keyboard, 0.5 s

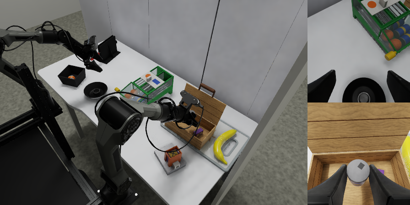R 163 704 598, 55 62 56, 70 2 -71, 32. L -269 645 875, 63 77 9, 14 -1 -99, 79. Camera 836, 0 73 69, 100 0 0

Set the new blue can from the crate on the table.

R> x6
